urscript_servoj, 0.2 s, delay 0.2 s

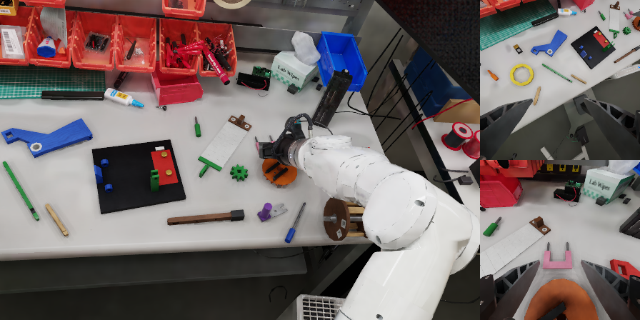R joints 37 -66 -83 -80 144 3 10, 657 -257 36, 67 19 -71, 27 -96 -1, 67. L joints 90 66 -67 -91 -105 41 -63, 382 382 251, 25 -22 -94, -35 -93 12, 82. Camera -15 -8 858, 60 -15 -79, 0 -98 18
servoj([0.6393, -1.1490, -1.4542, -1.3896, 2.5117, 0.0467, 0.1683]) # right
rq_move(49) # right
servoj([1.5769, 1.1445, -1.1610, -1.5901, -1.8334, 0.7122, -1.0913]) # left
rq_move(2) # left

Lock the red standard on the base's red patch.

servoj([0.8146, -1.0593, -1.5617, -1.4301, 2.4681, 0.1221, 0.2286]) # right
rq_move(115) # right
